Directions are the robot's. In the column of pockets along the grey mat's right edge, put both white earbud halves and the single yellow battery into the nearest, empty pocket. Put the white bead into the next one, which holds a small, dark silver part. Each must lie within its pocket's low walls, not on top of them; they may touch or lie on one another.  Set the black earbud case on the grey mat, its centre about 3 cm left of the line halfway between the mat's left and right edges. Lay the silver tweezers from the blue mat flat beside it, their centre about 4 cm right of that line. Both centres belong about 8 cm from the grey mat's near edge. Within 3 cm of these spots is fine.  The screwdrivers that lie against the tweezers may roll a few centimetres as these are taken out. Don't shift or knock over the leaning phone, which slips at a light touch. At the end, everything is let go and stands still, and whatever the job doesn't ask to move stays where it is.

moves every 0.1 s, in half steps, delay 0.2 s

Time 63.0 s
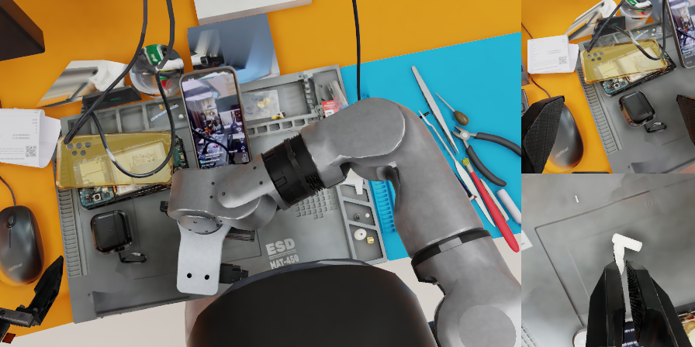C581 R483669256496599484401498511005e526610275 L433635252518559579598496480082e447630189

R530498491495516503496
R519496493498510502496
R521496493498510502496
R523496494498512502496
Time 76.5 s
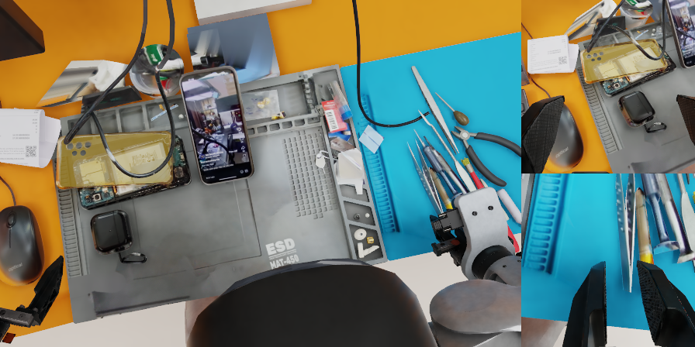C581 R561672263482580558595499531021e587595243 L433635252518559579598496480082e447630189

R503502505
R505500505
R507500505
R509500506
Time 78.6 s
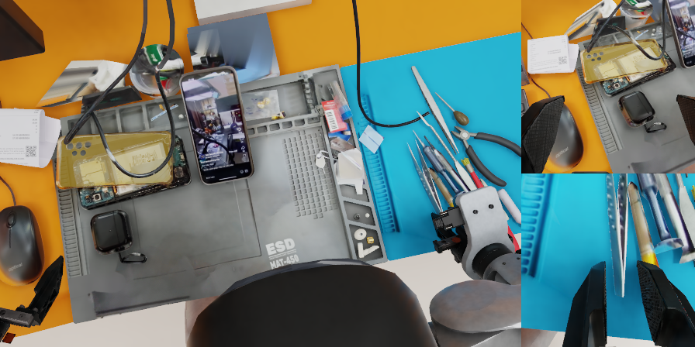C581 R563674264482579559595499530021e587598245 L433635252518559579598496480082e447630189

R498500500500500500491
R498498500500500500493
R498498500500500500493
R498500500500500500493
hold
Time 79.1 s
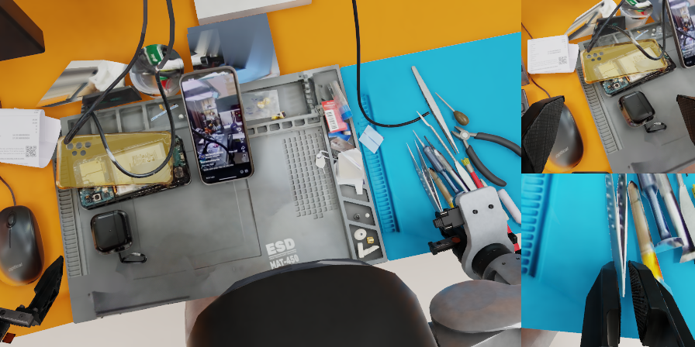C581 R563674264483579558595499530009e587598245 L433635252518559579598496480082e447630189

hold
hold
hold
R500488500
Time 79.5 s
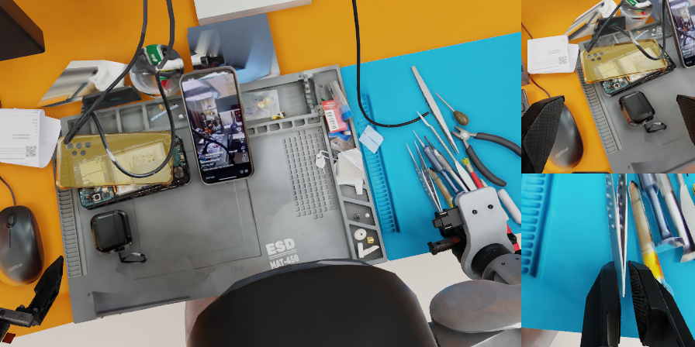C581 R563674264483579558595499530009e587598244 L433635252518559579598496480082e447630189

R500476500
R498466500
R494474497
R483480495499492504493
R474482496499484504493
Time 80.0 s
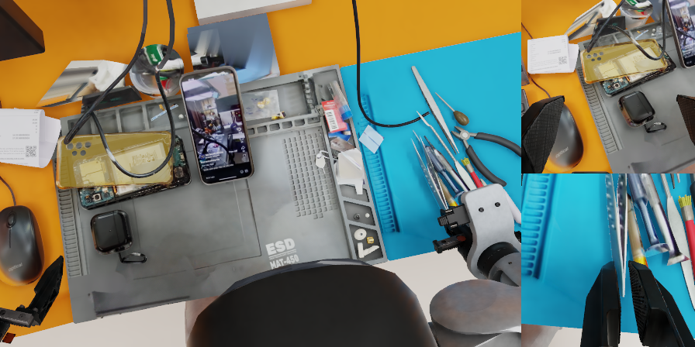C581 R564670264484579559596497530009e587594243 L433635252518559579598496480082e447630189

R474486496500484502493
R472492495500486500493
R464498494500486502493
R464498498500484500493
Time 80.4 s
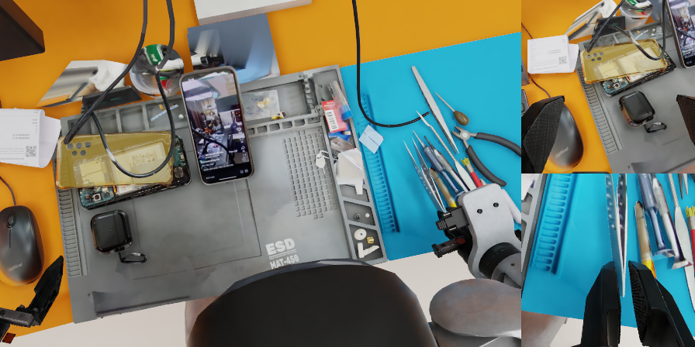C581 R560668263479579557593498536009e586590241 L433635252518559579598496480082e447630189

R462498498500484502493
R462498498500484502493
R468498497500488500493
R468498497502488500493
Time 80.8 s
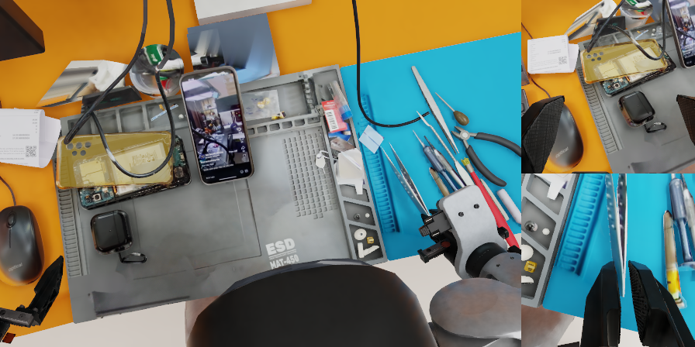C581 R555667262474579555589499545009e586591242 L433635252518559579598496480082e447630189

R466498498502486502493
R462498498502484502493
R462498498500484502493
R460498495500484502493
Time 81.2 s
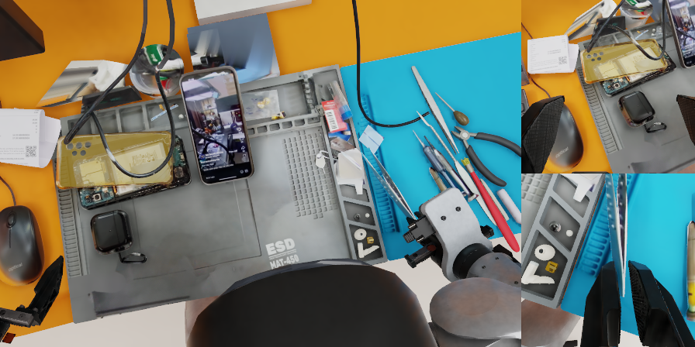C581 R550668262470579553586498552009e586592243 L433635252518559579598496480082e447630189

R466498498500488502493
R464498498502488500493
R464496498502486500493
R460496497502484502493
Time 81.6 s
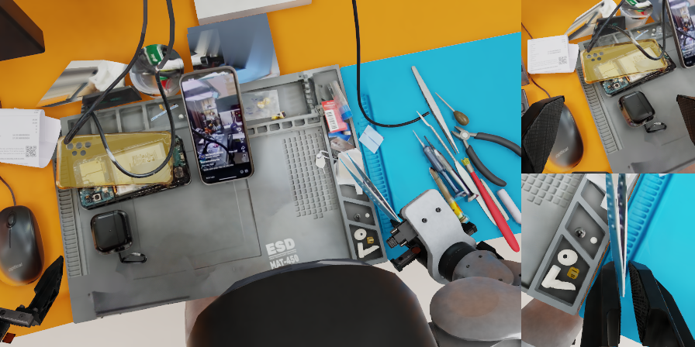C581 R544668261465580550581499559009e586594244 L433635252518559579598496480082e447630189

R462496498500484502493
R460496497500484502493
R466496496500488502493
R466498496500490502493
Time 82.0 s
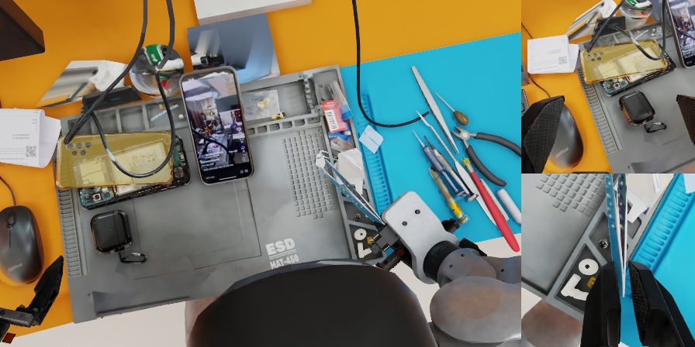C581 R538668260461579547575498566009e586596247 L433635252518559579598496480082e447630189

R464496496500488502493
R460496497500486502493
R462496498500486502493
R460496495500486502493
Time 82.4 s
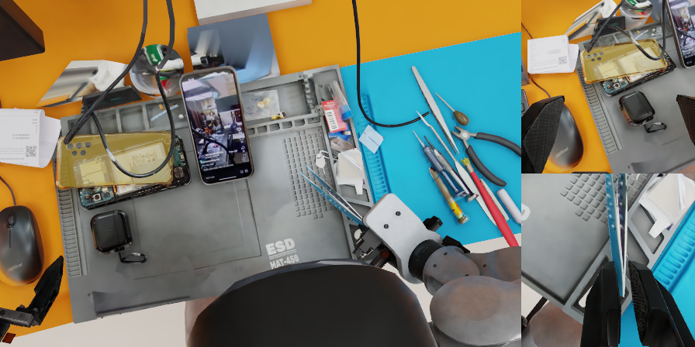C581 R533668260458580543570498572009e585599250 L433635252518559579598496480082e447630189

R468496497500488502493
R466494496500488502493
R466494498500488502493
R458494495500486502493
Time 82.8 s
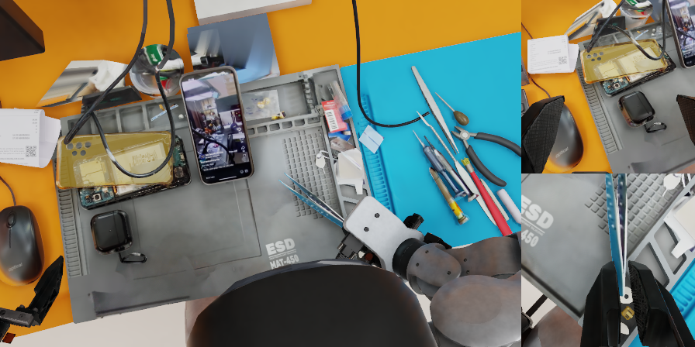C581 R527668259454580539563498577009e583603254 L433635252518559579598496480082e447630189

R460494495500486502493
R458494495499486504493
R468494499500488502493
R466494496500488502493
